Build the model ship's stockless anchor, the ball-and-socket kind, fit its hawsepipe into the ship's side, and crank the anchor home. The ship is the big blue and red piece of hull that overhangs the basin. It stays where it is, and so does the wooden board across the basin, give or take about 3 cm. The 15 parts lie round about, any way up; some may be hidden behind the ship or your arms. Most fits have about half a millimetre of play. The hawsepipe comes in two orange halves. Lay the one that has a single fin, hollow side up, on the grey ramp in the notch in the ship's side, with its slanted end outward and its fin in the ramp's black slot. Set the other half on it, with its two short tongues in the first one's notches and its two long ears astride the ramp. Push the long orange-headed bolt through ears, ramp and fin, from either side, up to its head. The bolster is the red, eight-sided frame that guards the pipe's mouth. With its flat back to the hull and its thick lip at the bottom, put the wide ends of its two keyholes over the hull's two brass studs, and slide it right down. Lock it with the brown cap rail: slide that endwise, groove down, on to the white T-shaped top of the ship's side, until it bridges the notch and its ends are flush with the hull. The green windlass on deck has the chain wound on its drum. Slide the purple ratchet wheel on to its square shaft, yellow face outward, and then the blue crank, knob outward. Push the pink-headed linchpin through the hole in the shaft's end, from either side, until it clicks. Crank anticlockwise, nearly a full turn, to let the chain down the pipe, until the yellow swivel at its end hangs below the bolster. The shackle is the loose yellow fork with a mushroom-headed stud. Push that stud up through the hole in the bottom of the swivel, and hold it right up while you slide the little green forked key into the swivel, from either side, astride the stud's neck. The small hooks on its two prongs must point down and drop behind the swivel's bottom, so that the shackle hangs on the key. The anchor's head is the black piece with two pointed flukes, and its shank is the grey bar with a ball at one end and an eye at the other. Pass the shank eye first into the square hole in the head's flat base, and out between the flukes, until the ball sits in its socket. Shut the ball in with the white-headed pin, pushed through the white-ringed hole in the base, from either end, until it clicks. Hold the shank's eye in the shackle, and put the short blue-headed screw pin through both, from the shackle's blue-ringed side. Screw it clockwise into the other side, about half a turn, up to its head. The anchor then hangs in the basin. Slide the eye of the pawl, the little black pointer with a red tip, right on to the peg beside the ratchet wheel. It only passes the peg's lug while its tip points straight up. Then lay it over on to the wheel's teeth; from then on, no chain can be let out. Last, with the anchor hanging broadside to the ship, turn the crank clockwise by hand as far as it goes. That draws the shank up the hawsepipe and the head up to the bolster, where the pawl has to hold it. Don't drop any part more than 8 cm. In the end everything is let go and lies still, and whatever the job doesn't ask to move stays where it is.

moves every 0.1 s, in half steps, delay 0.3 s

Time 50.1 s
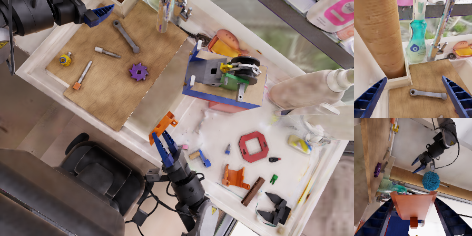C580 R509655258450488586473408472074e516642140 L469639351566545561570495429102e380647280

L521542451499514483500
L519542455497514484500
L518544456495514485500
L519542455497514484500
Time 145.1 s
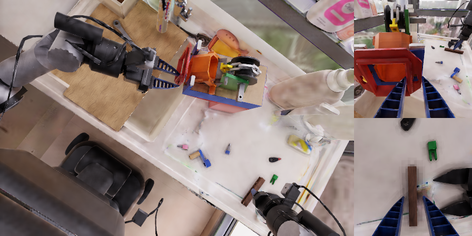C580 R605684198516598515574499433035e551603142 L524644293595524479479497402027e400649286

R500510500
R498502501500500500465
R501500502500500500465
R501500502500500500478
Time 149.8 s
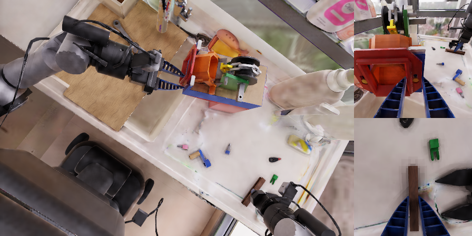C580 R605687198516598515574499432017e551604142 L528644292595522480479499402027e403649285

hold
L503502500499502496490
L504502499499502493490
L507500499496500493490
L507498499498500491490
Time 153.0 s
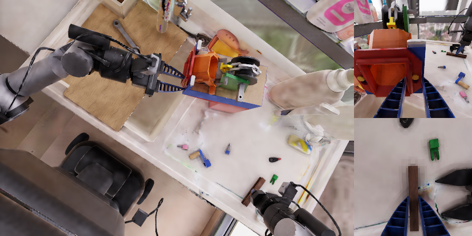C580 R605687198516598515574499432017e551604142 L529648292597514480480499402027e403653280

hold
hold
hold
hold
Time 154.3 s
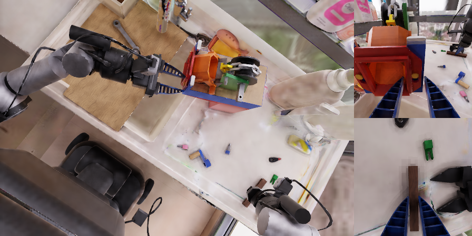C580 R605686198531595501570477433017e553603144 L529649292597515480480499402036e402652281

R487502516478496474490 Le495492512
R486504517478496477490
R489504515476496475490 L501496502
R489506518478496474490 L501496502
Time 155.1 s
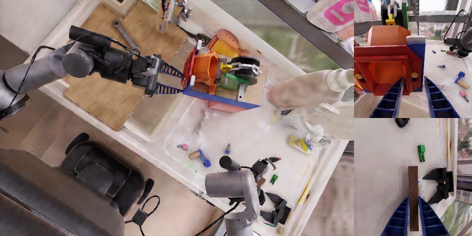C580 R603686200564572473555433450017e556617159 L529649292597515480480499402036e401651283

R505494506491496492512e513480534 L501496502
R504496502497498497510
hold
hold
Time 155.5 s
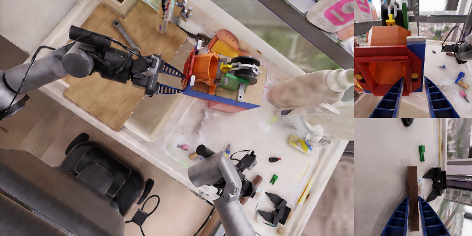C580 R601687201573558465544420461018e560616173 L529649292597514480480499402036e401651283

hold
hold
R494494505
R488490508
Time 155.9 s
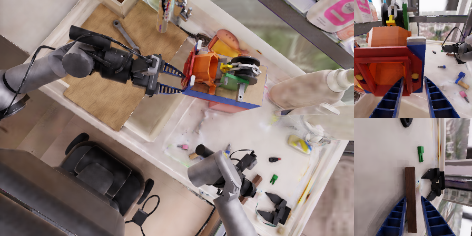C580 R601687201574557464544418462028e561615174 L530649292597514480480499402036e401651283

R486480512
R485476510 Le495492510
R489478512 Le495492512
R491482511
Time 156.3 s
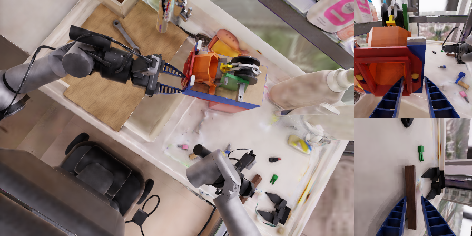C580 R599686202574557464544419461028e562612177 L530648292597514480480499402036e401651283

R491484508
R494486505
R494488505
R494490505
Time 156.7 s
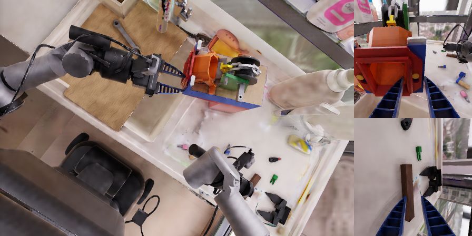C580 R597683203574557464544419462028e564606181 L530648292597514480480499402036e400650284

R494488505
R495490504
R497494503
Re502490509
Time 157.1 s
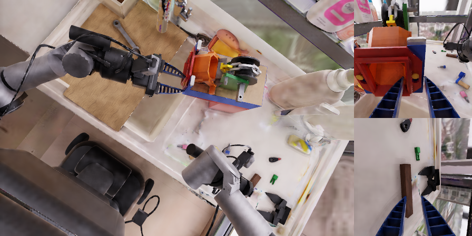C580 R595680204574557464544419462028e565603184 L530648292597514480480499402036e400650284

hold
hold
hold
hold
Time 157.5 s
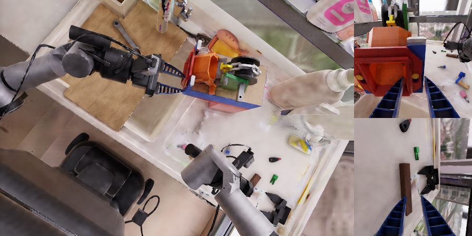C580 R594679204574556464544418462028e565601186 L530648292597514480480499402036e400650284

L470502508500498503540
L442504515500494506540
L435508519498492507533
L450524519499484514513
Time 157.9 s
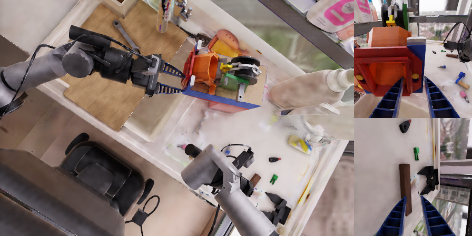C580 R595679205575556464544418462028e565600186 L530648292597514480480499402036e400650284

L460540524498474523500
L464542523498472523500
L463542521497474524500
L464542523497472524500
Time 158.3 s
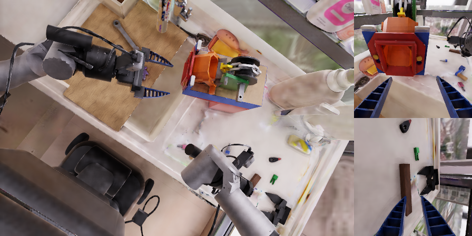C580 R595679205574556464544418462028e565600186 L519650295597520487487496401082e390649283

L464540523497472521500
L466540521495472522500
L464542523497470524500
L466538521495470522500
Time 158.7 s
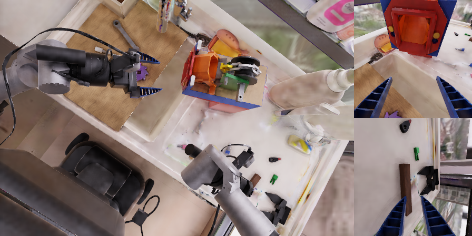C580 R594679205574556464544418462028e565600186 L511660301592539508511494401082e387652276

L466542519495472522500
L481524511498484513500
L482522507496486511500
L476526512497482515500
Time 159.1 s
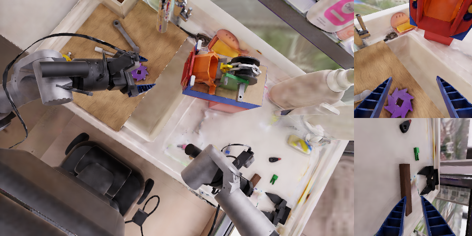C580 R594679205574556464544418462028e565600186 L503668306580554526533495406082e390656270

L479526510497484515500
L491512505498492507500
L492510506500492506500
L489514509498490507500
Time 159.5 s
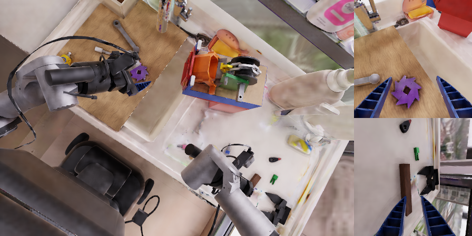C580 R594679205574556464544418462028e565600186 L498674309571562534545498411082e393658267

L491516505497492508500
L491512505498492507500
L493510504500492506500
L493510504500494506500e502496509
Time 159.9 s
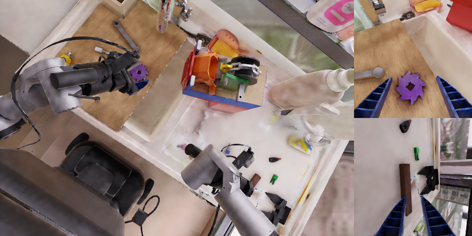C580 R594679205574556464544418462028e565600186 L497676310566565537550499413082e395658267

L493510504500494506500e500496513
L492510506500494506500
L495508504
L498504501
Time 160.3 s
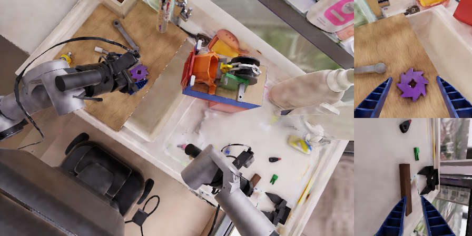C580 R594679205574556464544418462028e565600186 L495678311561569540555500416082e397658267

hold
hold
L499510498
L499516498
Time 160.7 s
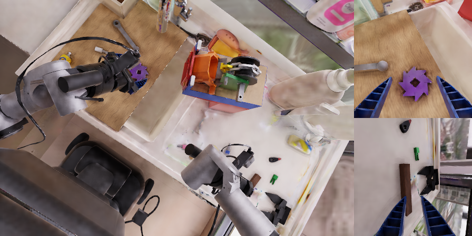C580 R594679205574556464544418462028e565600186 L494679312559570541556501417082e397658268

L499520496500502500500
L499516496
L496516498
L496516501
L496516501
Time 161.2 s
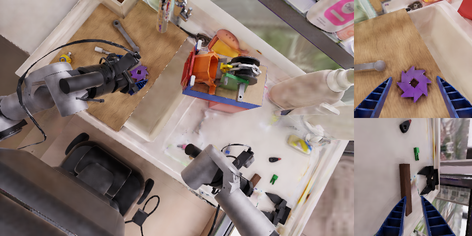C580 R594679205574556464544418462028e565600186 L495681311560569541556501417082e396658267

L496514501
L497510500501500502460
L497506500501498502460
L497504500500500500460
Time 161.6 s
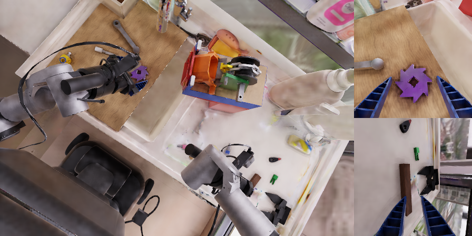C580 R594679205574556464544418462028e565600186 L495683311560569541555501417082e395659266

L497504500498500501460e495496507
L497504500498500501460
L497504500
L497504500
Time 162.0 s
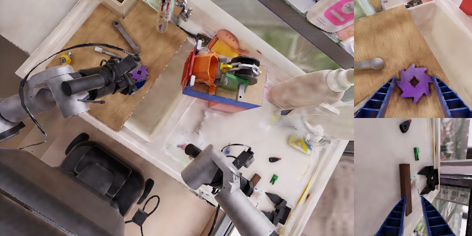C580 R594679205574556464544418462028e565600186 L495683311560569541556501417069e395659265

L497504500
L497504500
L497504500
L497504500
L497504500
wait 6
R515506511507502515508 L497502500501500502514
R527512522516504528508 L497502500501500502509
R527502516523508527505 L496506498497498503507
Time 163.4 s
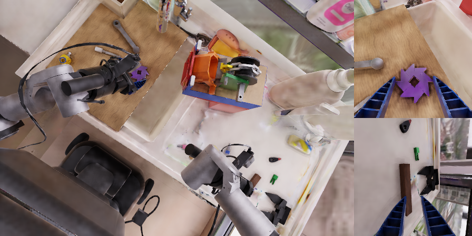C580 R594679205574556464544418462028e565600186 L494684311560569541555501417069e395658266

R513500502523508527500 L499502498493498501500
R504498507522510529500
R500498516520512530500 L503496500
R506496529519510531500 L503496500
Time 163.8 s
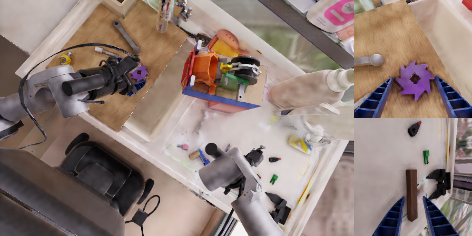C580 R597682207561573470557433452035e566592179 L493685311558571540556501417078e394658266

R510496533516510531500 L503496500
R508498506523508527500 L503496500
R503500476528506524500 L503496500
R501500439525504520500 L503496500
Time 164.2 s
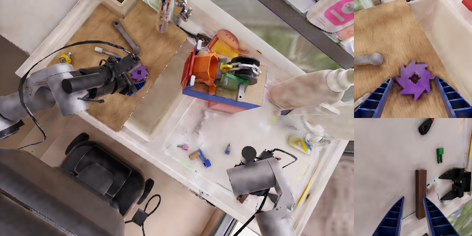C580 R596682211539589477567456441035e565585171 L493685311558571539556500417078e395658267

R495502441523502517500 L503496500
R499502446516504513500 L503496500
R496502456512504511500
R499500462511502507500
